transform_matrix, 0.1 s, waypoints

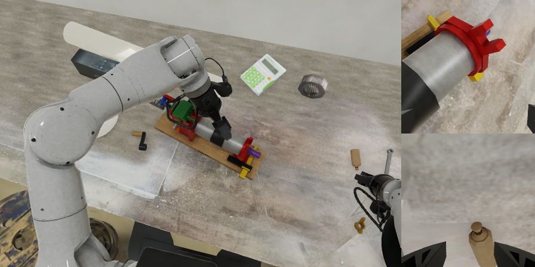R 438 -506 90, 45 -6 -89, 14 99 1, 34. L 443 -16 209, -23 -51 -83, -72 -49 50, 87. Camera 105 -29 965, 38 9 -92, 23 -97 0
right matrix: -0.881 0.141 0.453 0.438 0.130 0.990 -0.055 -0.506 -0.456 0.010 -0.890 0.090; gripper: 0.034
left matrix: 0.657 -0.718 -0.228 0.443 -0.709 -0.488 -0.509 -0.016 0.254 0.496 -0.830 0.209; gripper: 0.087

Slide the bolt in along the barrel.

right matrix: -0.892 0.144 0.428 0.443 0.143 0.989 -0.035 -0.577 -0.429 0.030 -0.903 0.070; gripper: 0.035
left matrix: 0.657 -0.719 -0.227 0.443 -0.710 -0.488 -0.509 -0.017 0.255 0.495 -0.830 0.209
